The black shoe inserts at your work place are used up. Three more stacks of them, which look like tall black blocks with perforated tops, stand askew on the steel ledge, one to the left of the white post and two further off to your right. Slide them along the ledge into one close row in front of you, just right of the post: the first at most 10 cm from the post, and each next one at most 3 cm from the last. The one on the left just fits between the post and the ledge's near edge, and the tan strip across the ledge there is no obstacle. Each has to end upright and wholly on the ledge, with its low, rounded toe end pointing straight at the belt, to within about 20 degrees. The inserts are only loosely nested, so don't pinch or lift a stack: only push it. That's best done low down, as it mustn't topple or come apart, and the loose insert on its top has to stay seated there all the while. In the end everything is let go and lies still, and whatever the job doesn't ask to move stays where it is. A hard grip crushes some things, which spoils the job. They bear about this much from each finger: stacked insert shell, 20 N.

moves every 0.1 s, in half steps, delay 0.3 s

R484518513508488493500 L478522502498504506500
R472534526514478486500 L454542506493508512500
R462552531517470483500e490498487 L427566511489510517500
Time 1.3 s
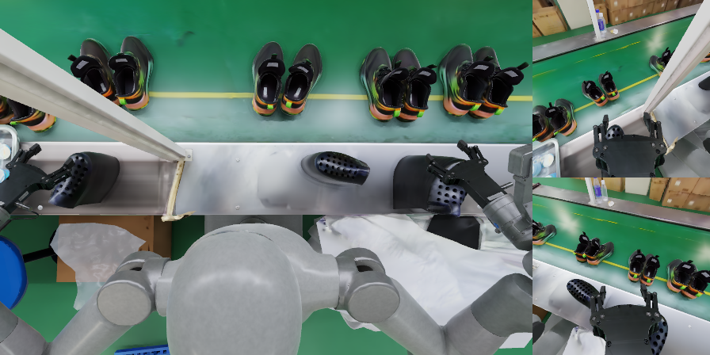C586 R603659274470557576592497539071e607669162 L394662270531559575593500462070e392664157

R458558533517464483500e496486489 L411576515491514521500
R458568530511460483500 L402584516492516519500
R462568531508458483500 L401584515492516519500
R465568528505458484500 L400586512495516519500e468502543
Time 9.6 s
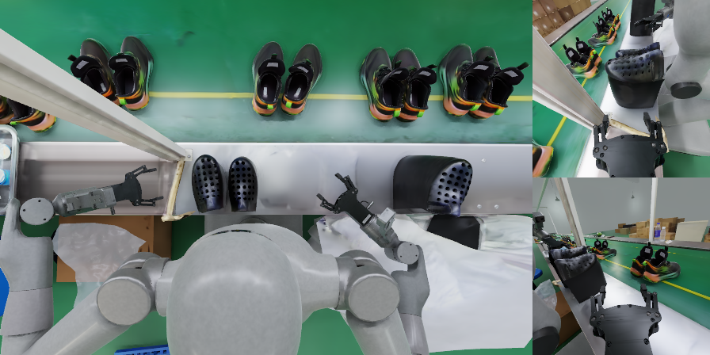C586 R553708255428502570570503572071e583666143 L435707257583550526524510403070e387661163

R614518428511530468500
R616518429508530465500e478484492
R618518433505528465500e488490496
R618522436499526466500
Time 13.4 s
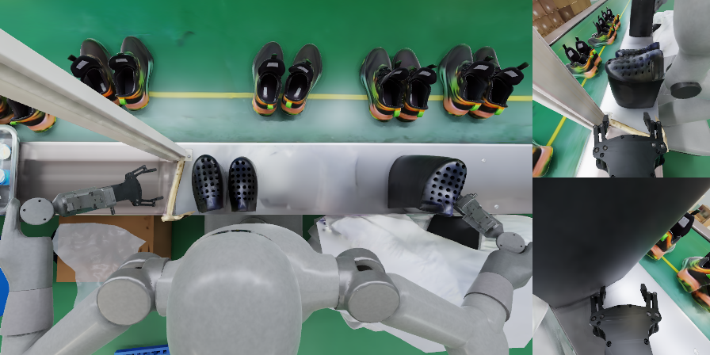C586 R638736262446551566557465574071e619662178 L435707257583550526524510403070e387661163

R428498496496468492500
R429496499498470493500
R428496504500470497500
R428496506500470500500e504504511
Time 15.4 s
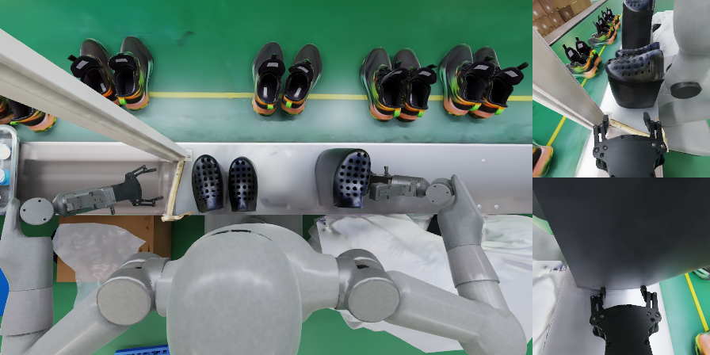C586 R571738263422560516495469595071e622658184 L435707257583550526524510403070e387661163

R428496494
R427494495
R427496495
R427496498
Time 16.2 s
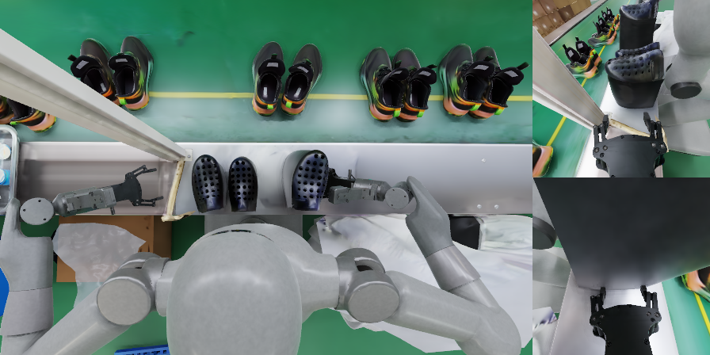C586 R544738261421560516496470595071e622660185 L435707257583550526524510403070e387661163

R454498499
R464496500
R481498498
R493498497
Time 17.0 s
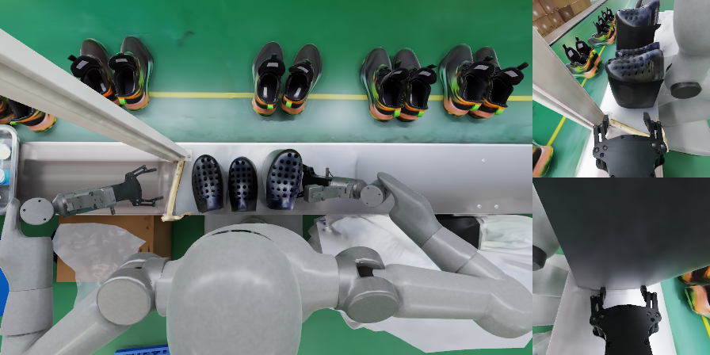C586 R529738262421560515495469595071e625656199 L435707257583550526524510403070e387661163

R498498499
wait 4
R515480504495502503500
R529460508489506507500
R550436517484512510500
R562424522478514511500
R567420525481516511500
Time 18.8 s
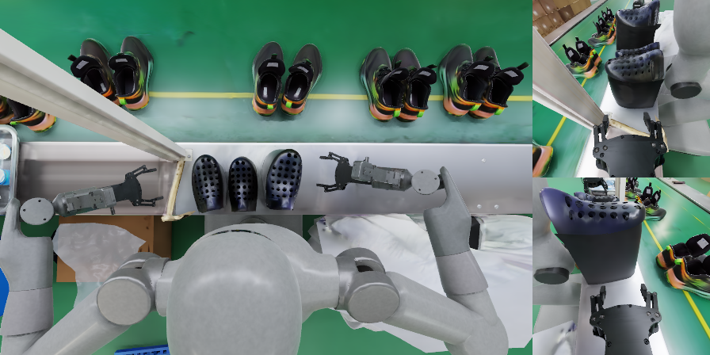C586 R547712266415551513511492599071e620662180 L435707257583550526524510403070e387661163

hold
hold
hold
hold
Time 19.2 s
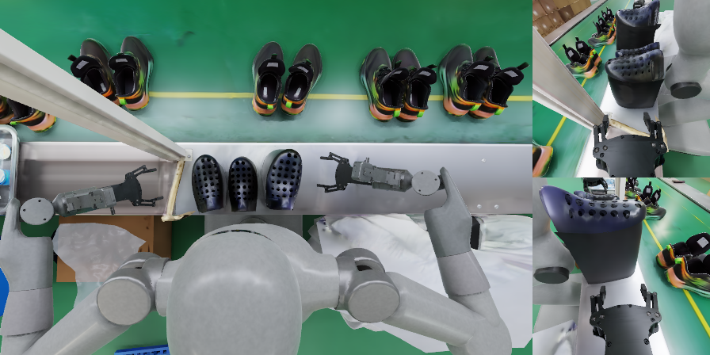C586 R547713266415551513511492599071e620661180 L435707257583550526524510403070e387661163

hold
hold
hold
hold
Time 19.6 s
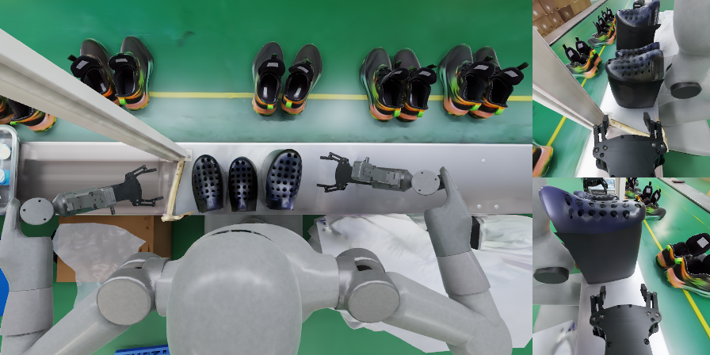C586 R547713266415551513511492599071e620661180 L435707257583550526524510403070e387661163

hold
hold
hold
hold
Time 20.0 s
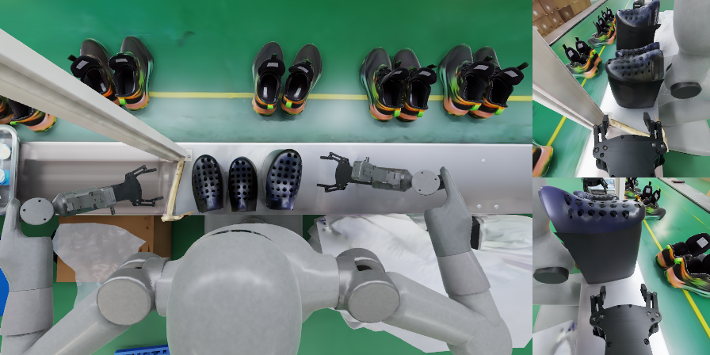C586 R547713266415551514511492599071e620661180 L435707257583550526524510403070e387661163

done
